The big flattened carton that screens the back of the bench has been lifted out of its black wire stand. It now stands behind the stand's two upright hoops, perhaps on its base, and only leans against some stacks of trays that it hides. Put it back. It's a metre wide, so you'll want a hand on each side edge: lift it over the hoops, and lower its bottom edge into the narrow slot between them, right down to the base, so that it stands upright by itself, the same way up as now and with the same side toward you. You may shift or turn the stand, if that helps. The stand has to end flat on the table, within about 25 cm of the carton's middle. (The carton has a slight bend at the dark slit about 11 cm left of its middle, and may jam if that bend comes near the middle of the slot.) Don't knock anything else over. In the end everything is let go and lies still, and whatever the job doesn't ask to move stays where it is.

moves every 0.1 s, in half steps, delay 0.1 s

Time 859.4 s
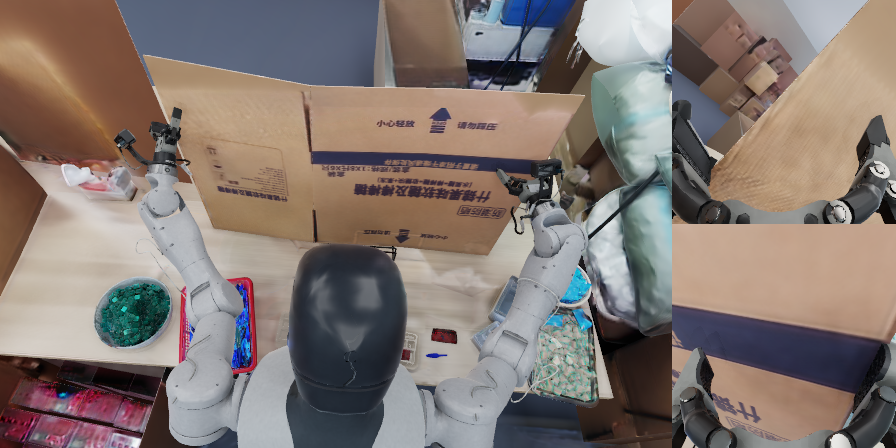C560 R630724430482500598598501518122e606755305 L392705459506460592558427465121e429749336

R464476503502492500500 L536486505498508504500
R464452501502490500500 L536466505496508504500
R464426497506490498500 L538448505494508504500
R463406493508492497500 L540430501492508505500
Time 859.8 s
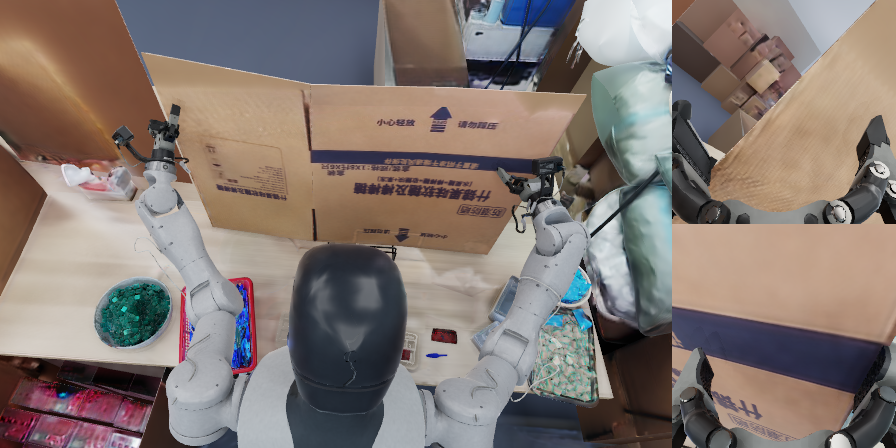C560 R630721430482503598598502518122e606754306 L392702460505463593558426467121e429748337

R463406489508492497500 L538424499488508505500
R462406481510490497500 L537420491490508507500
R462410475512490497500 L539420485492508507500
R463420461516492497500 L538434469498510506500
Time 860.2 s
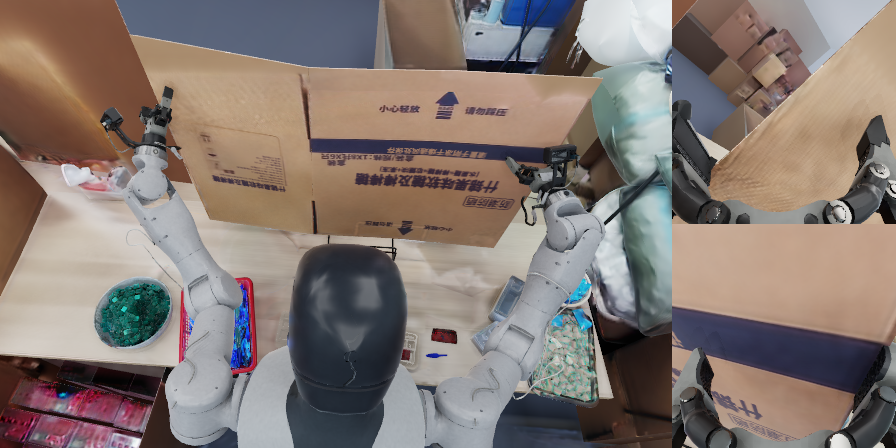C560 R630707426482501598598501518122e608751307 L392688458505471595558423473121e429744340

R462432447518492497500 L537442453504510506500
R459458439516492497500 L534466445506510504500
R462478441514492497500 L536482447506510502500
R463488455510492497500 L537494463504510502500
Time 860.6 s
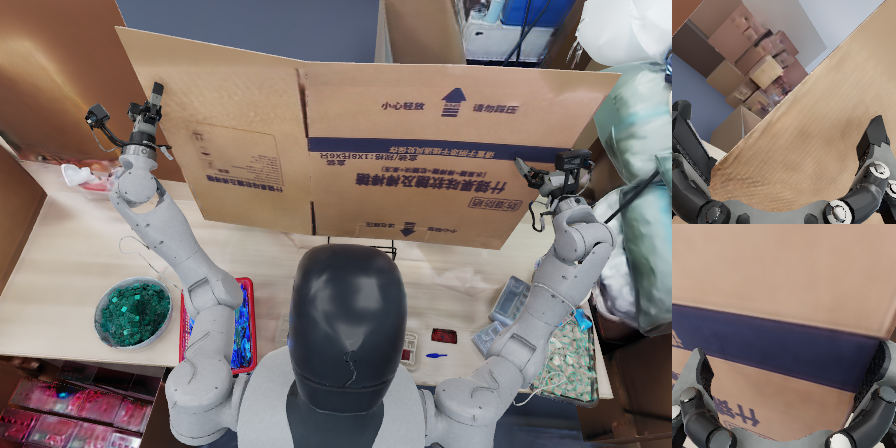C560 R629697416482492598598499518122e609753303 L391678447506468595559425471121e430744340

R463492465508492497500 L536498471504510502500
R463492467508492497500 L536500473502510502500
R464494471508492497500 L536500477502508504500
R462494477506490498500 L537500481502508504500
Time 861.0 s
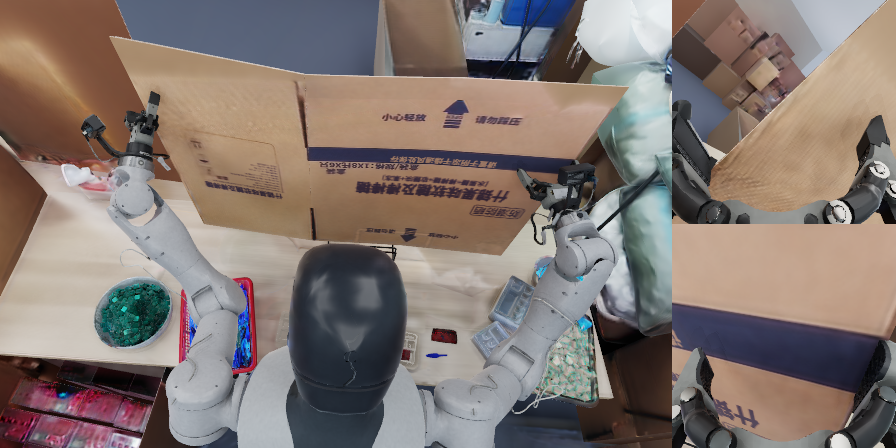C560 R629697408483489598599498517122e608758298 L391677440506466594559426469121e431748337

R462492481506490498500 L537500487502510502500
R463488487506490498500 L538498493500510502500
R463490489506490498500 L536500493500510502500
R463490487506490498500 L535500491500510504500
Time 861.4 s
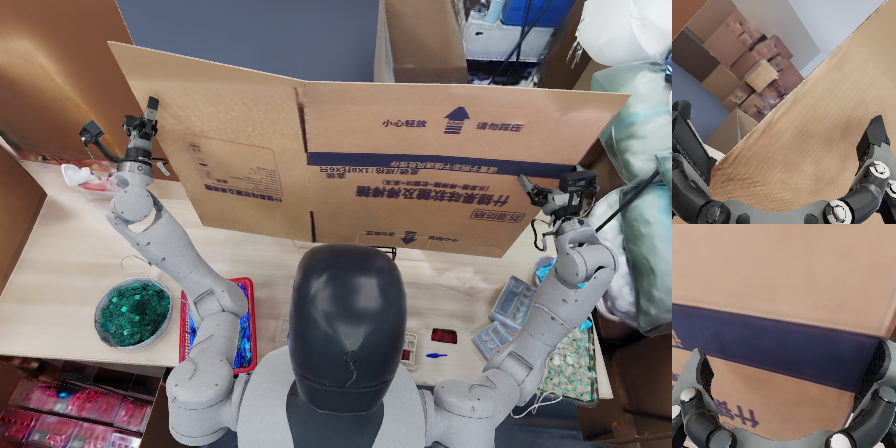C560 R628697405483488598599498517122e608760295 L391678437506465593559426468121e432750336

R463492485506492498500 L537500491500510504500
R463492485506492498500 L537498491502510502500
R463490491504490498500 L536500497502510502500
R464490497504490498500 L538500501500510502500
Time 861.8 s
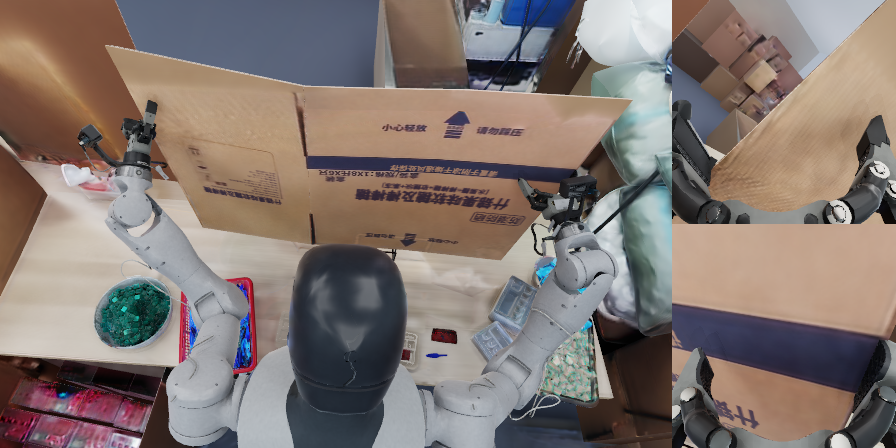C560 R628698402483487598599498516122e607761294 L391678435506464593559426467121e432751335

R466488499504490498500 L538498503500510504500
R466488499504490498500 L538498505500510504500
R466488499504492498500 L538498505500510504500
R466488499506492498500 L538498505498510502500
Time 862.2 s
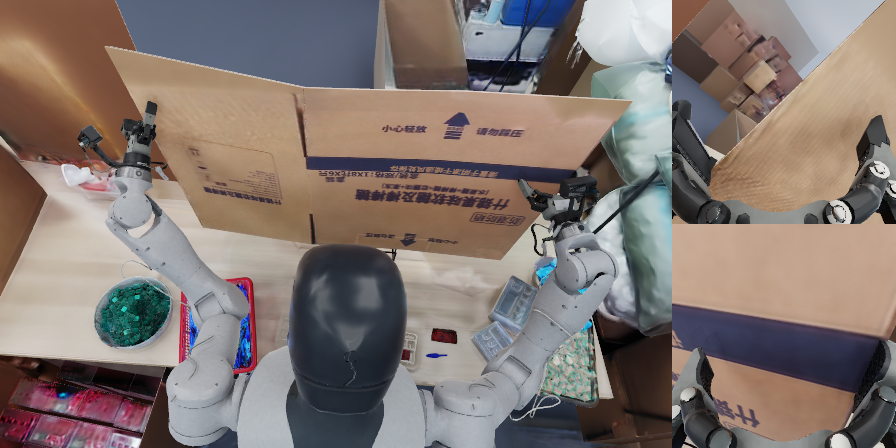C560 R628698402483487598599498517122e607762294 L391678434506463593559426467121e432752335

R464488499506490496500 L538498505498510502500
R464488499504490496500 L538498505500508504500
R464488499504490496500 L538496503500508504500
R464488501504490498500 L538496503500510504500
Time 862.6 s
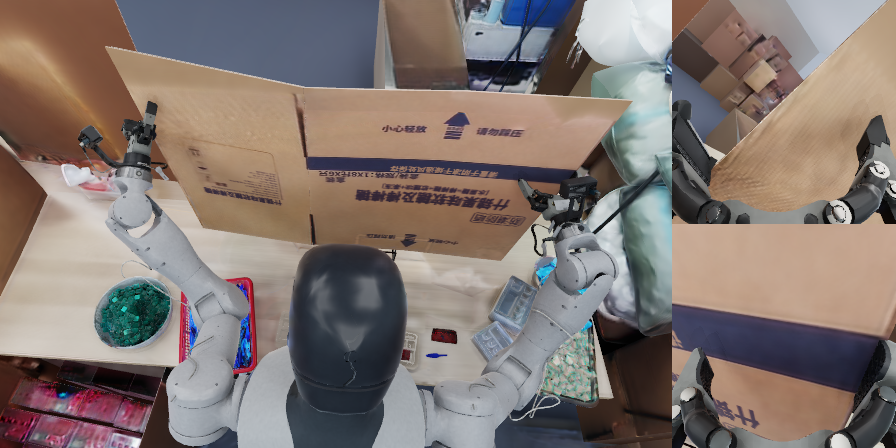C560 R628698402483487598599498517122e607762294 L391678434506464593559426467121e432752335

R464488501504490498500 L538496505500510504500
R464488501504490498500 L538496505500510504500
R464488501504490498500 L538496505500510504500
R466492495506490498500 L538498499502510504500
R467496490508490497500 L540498495502510504500
R465500493508492497500 L538504497502508504500
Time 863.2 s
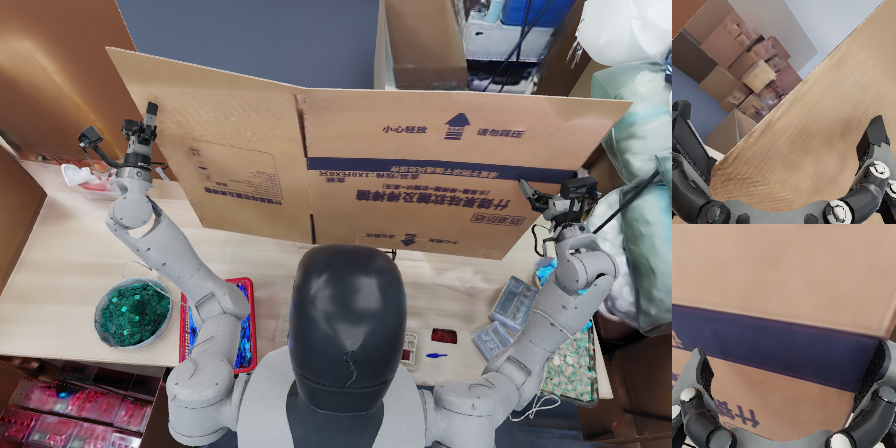C560 R628698402483487598599498517122e607762293 L391678434507463593559427466121e432752335

R466502497506492498500 L536508501500508502500
R466504499504490496500 L534512503500510502500
R466506499504490496500 L534514503500510502500
R466520501504492498500 L534528505500508502500
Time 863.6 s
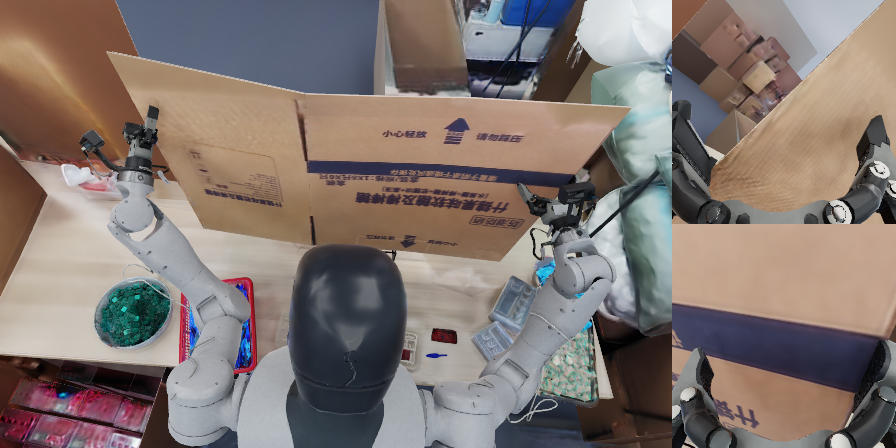C560 R628701401483486597599497517122e606764292 L391680433507462592559427466121e433754334

R468532500504492498500 L534540505500508502500
R466542501504490498500 L533550506500508502500
R468548502504490498500 L533556506500510502500
R468548504504492498500 L533554508498510502500
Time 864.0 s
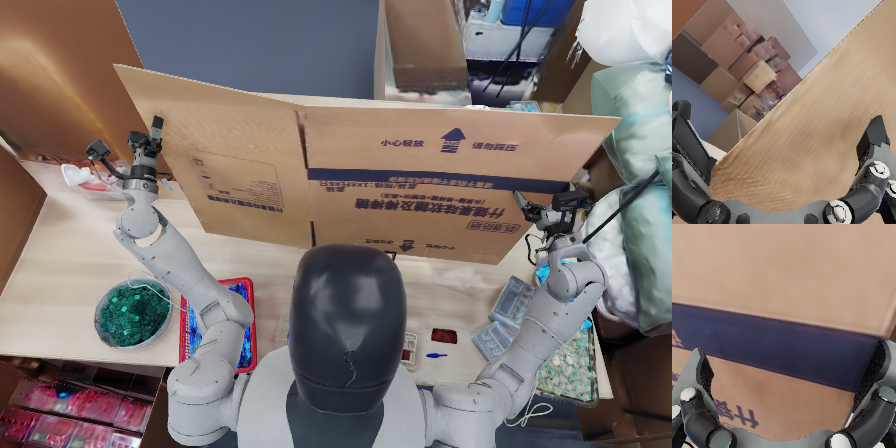C560 R628709401483485597599497517122e603767289 L391689433507462592559427466121e435757331

R468540502502492498500 L533548508498508502500
R468526500502490498500 L533532508500508502500
R470518502504490498500 L533528508500508502500
R470514502504492498500 L531522506500508502500
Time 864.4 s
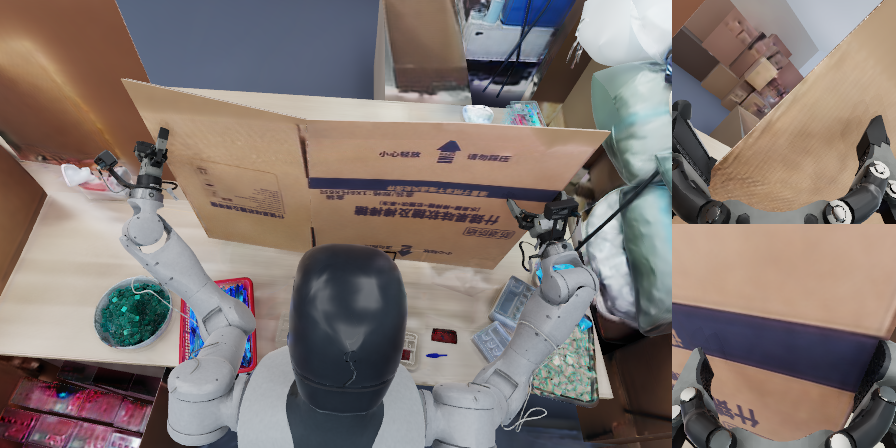C560 R628718401483486597598497517122e600771287 L392697434507462592560427466121e436761328

R470512502504492500500 L531522506500508500500
R468504500504492498500 L531514506500508502500
R470504500504492498500e503502488 L531512506500508502500
R470502500506492498500e505500486 L531510506500508502500
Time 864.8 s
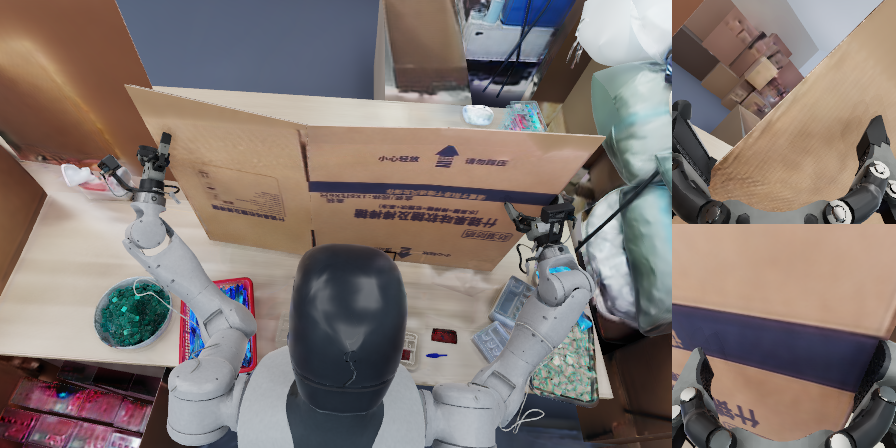C560 R629722401483486598599497517122e599772286 L392701434507463592559427466121e436762326

R468506502504490498500 L529512506500508502500
R468506504502492498500 L529512506500508502500
R468502502502492498500 L526510504500506500500
R468498502504492498500 L526504504500506500500
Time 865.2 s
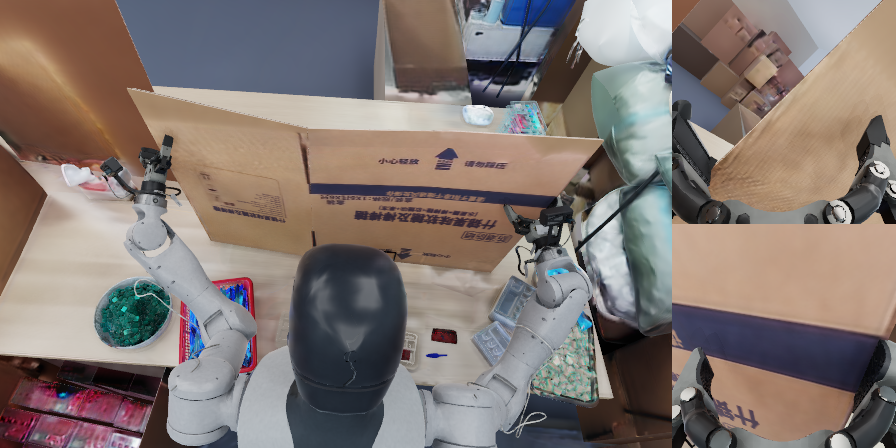C560 R629724401483485597599497517122e600772284 L392703434508463592559427465121e436763326

R468496502504492498500 L528500504500506502500
R468496502502490498500 L528500504500508502500
R468496502502490498500 L529500506500508502500
R468496502502492498500 L529500506500508502500
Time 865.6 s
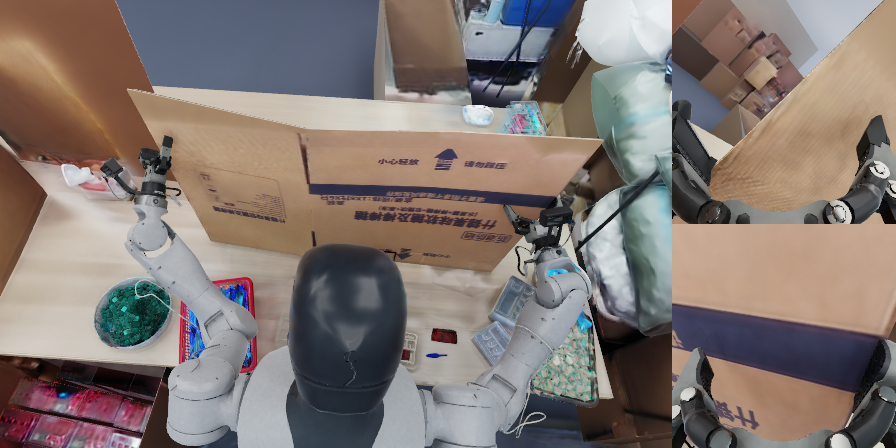C560 R629724401483484597599497517122e599772283 L392704434508462592559427465121e437763325

R468496502502492498500 L529502506498506502500
R468496502502492498500 L529502506498506502500
R470496502502492498500 L531500506500508504500
R470496502502492498500 L531500506500508504500
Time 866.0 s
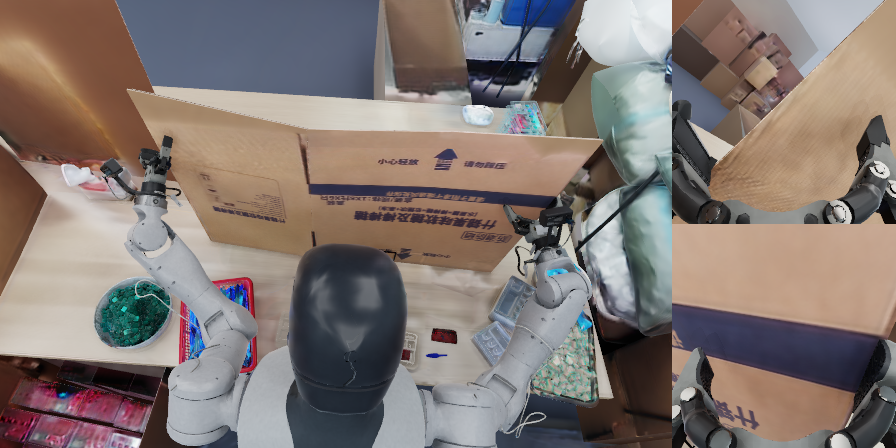C560 R629724401483484597599497517122e599772283 L392704434507462592559427465121e437763325

R470496502502492498500 L529500506498508502500
R470496502502492498500 L529500506498508502500
R470496502502492498500 L530500504500508502500
R470496502502492498500 L530500504500506502500
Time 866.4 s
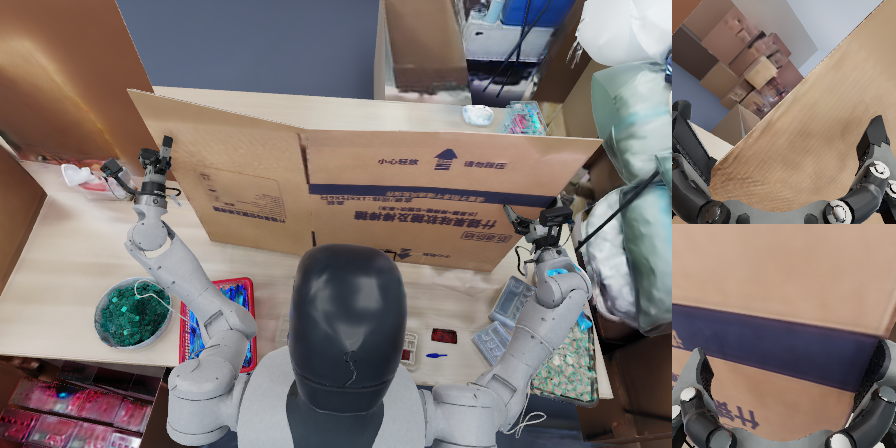C560 R629724401483484597599497517122e599772283 L392704434508462592559427465121e437763325

R470496502502492498500 L529500506500506502500
R470496502502492498500 L531500506498508502500
R470496502502492498500 L531500506498508502500
R470496502502492498500 L531500506500508504500
R474496502502492498500 L524500504500508504500
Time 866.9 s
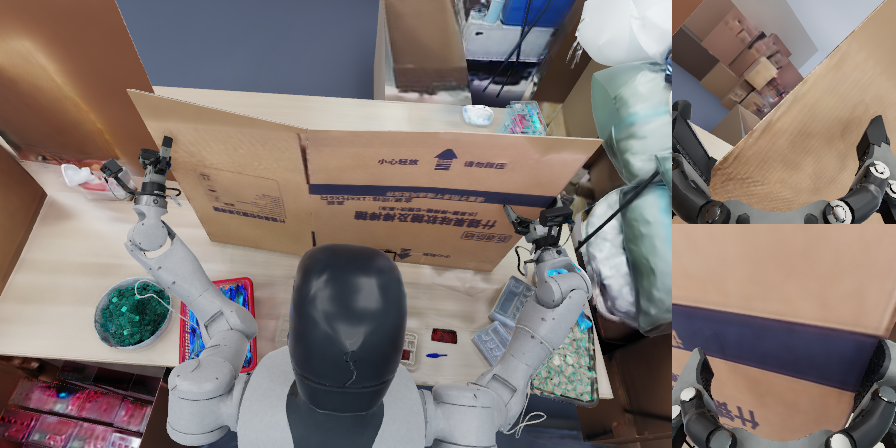C560 R629724401483484597599497517122e600772283 L392704434507462592559427465121e437763325

R480496501502492498500 L518500503498508502500
R484496499502492498500 L514500501498506502500
R490496499502492498500 L508500499
R500496500502494498500e520488493 L498500498
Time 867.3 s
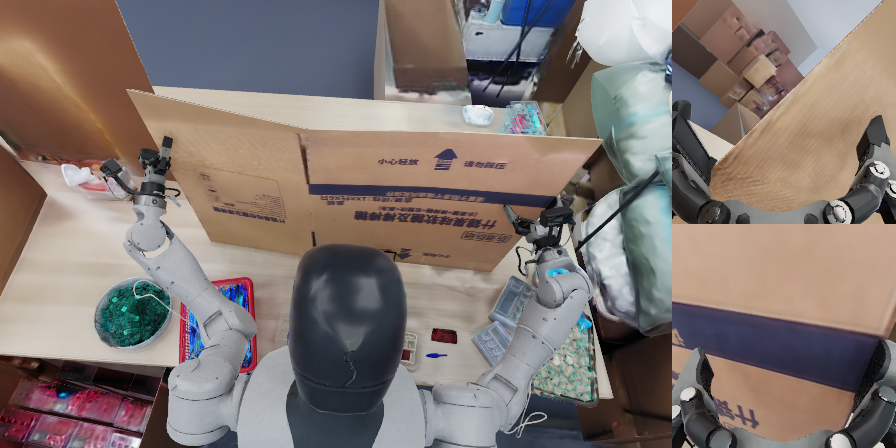C560 R629724401481484597598497519122e600772283 L392704434509462592559427465121e436763325

R510496501e523484490 L490498499
R510498501 L490498499
R512502495 L487498493
R509500489 L489500489
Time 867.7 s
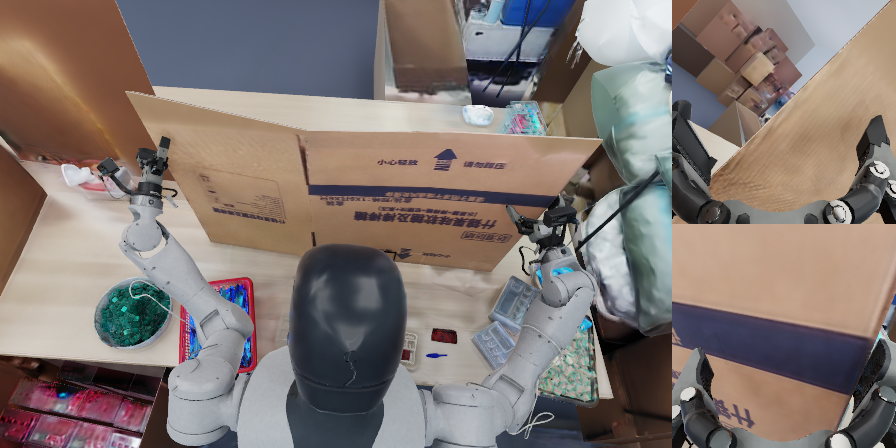C560 R630723401479483596598496521122e603770282 L390704433511462592558428463121e434763326

R511500489 L489500491
R509500489e515492481 L493502490
R507500489e516492479 L495502486
R507502487 L493500484
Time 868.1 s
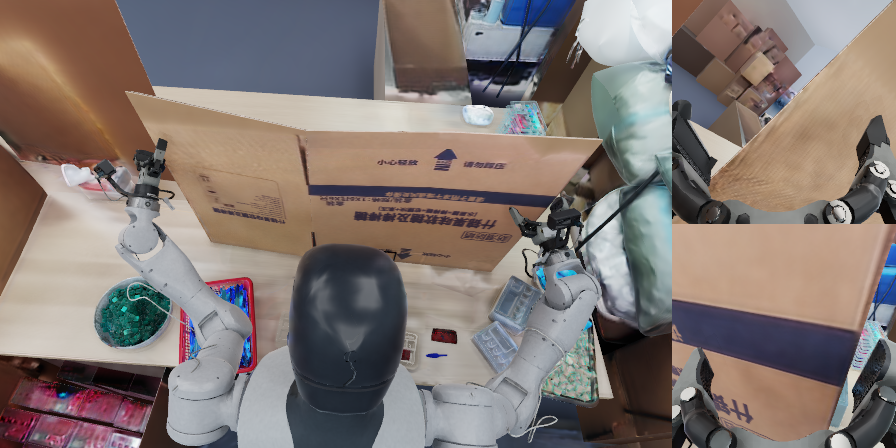C560 R632723399479483596598496521122e605769280 L389704431511462592558428463121e433763325

R505500488 L493500486
R505498492 L495500492
R502498496 L498500496
Re508496493
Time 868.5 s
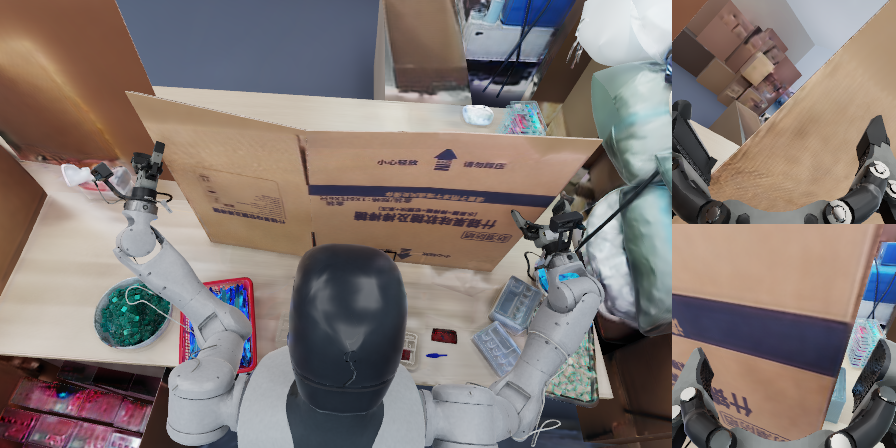C560 R632723398479483596598496521122e606769278 L388704429511462592558428463121e433764325

Re508496493
hold
hold
hold
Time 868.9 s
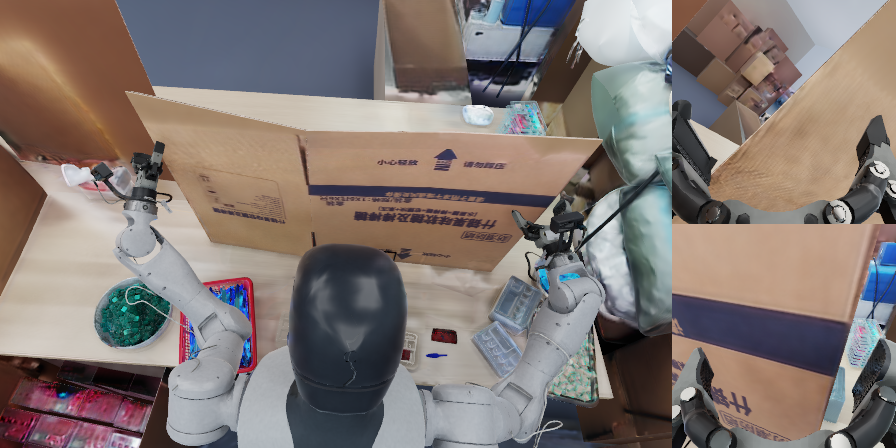C560 R633723397479483596598496521122e607768276 L388704429511463592558428463121e433764324

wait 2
R510500471 L494500470
R518500445 L488500441
R519502458 L487502457
R515502463 L491504465
R513502457e509494457 L495502460
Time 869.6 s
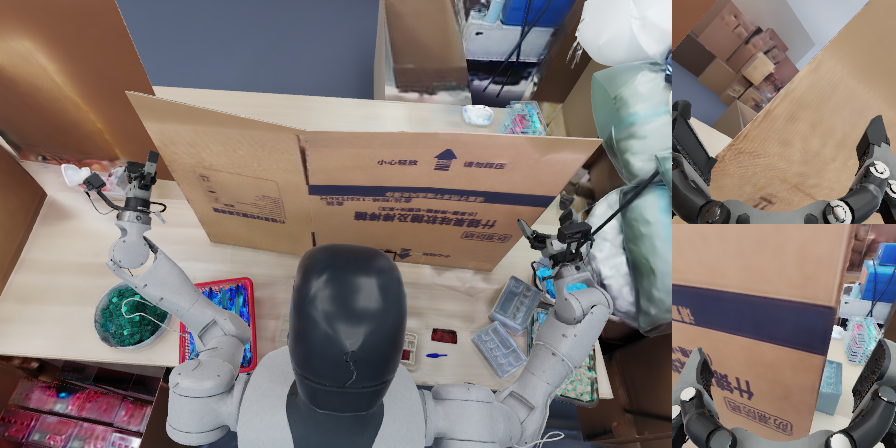C560 R635723390478483596598496521122e607769271 L386703421511463592559428464121e433766321

R517500457e511492455 L489502457
R514504467 L492502467
R508500477 L495502480
R507500481 L499502484
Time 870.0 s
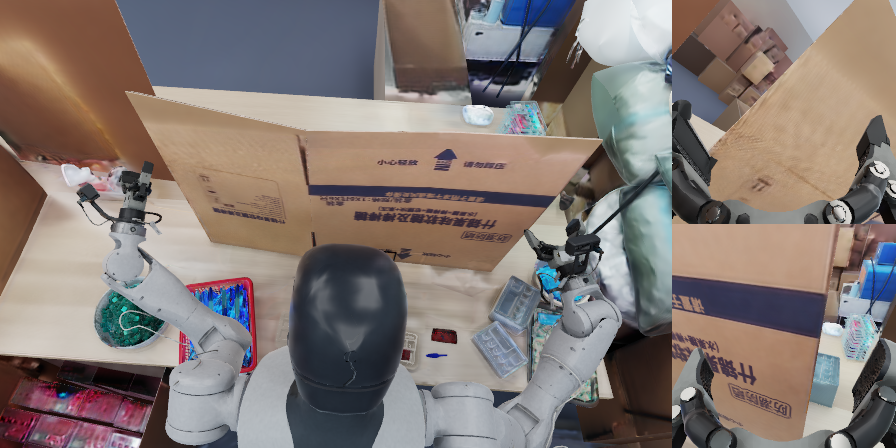C560 R637723382478483596598496521122e608768265 L384703414511463592559428464121e433769318

R507500481 L499502482
R507502481e508490473 L499502484
R505502484e510488473 L499502486
R505502486 L499502486
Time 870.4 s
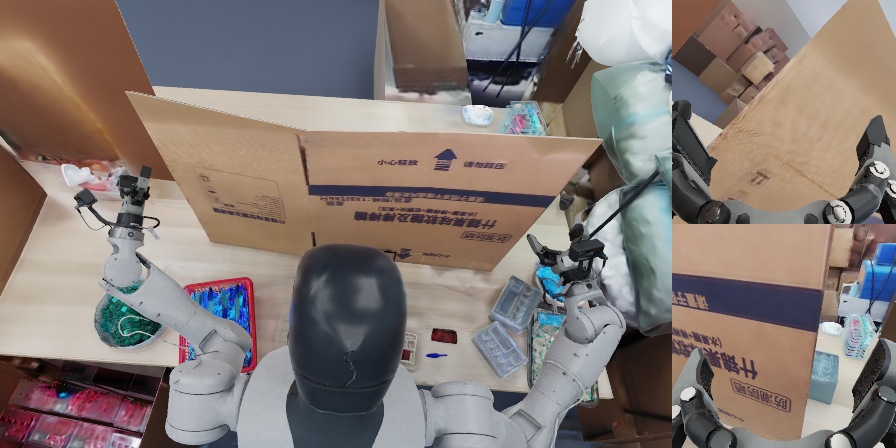C560 R638723379478483596598496521122e608768261 L384703410511463592559428464121e433769317

R505498486 L497502486
R505498486 L499502488
R503500492 L499502492
R502500496e507492487 L500500498
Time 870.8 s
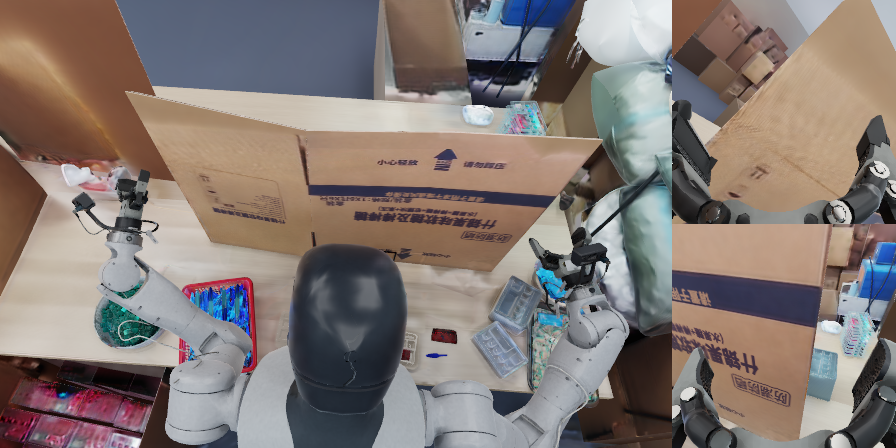C560 R638723377478483596598496521122e609767259 L384704408511463592559428464121e433770316

Re507492489
hold
hold
hold
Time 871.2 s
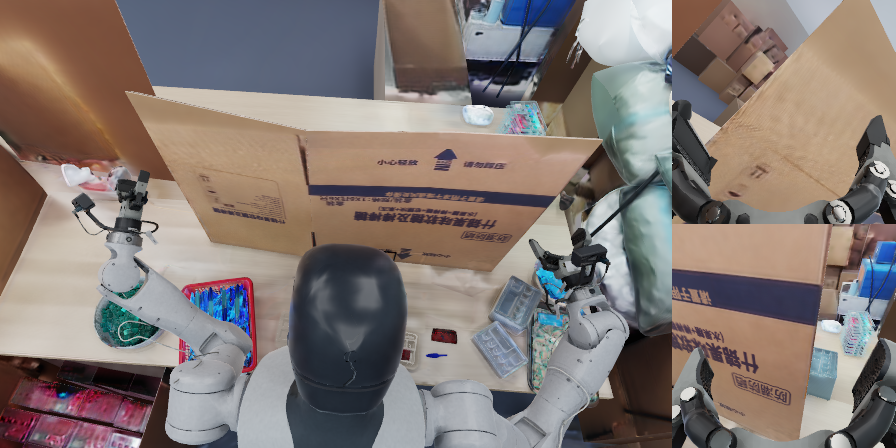C560 R638724376478484596598496521122e609766257 L384704407511463592559428464121e433770316

hold
hold
hold
hold
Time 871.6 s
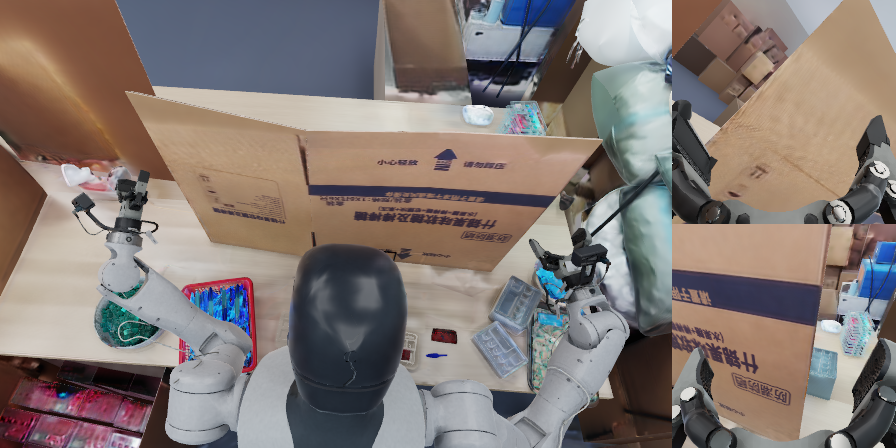C560 R639723376479484596598496521122e609766257 L384704407511463592559428464121e433770316

hold
hold
hold
hold
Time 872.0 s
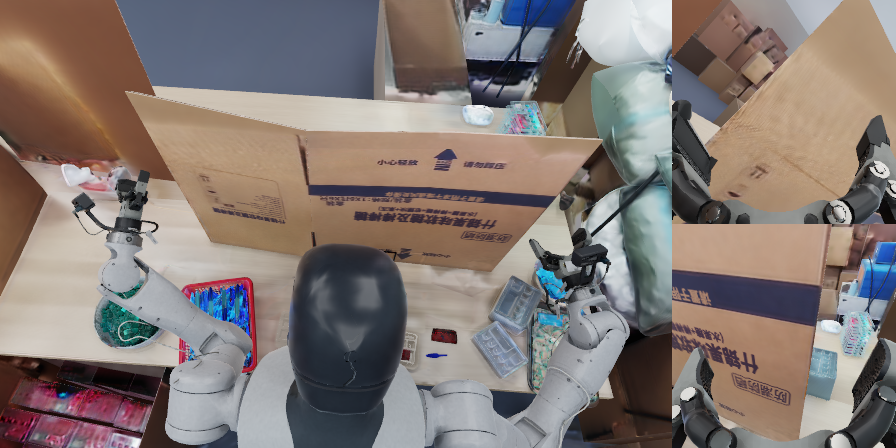C560 R639723376479484596598496521122e609766257 L384704407511463592559428464121e434770316

hold
hold
hold
hold
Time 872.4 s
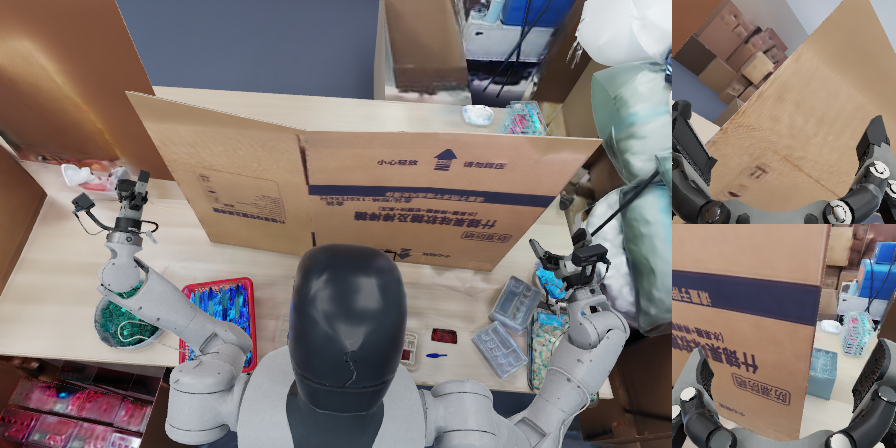C560 R639723376479484596598496521122e609766257 L384704407511463592559428464121e434770316

done
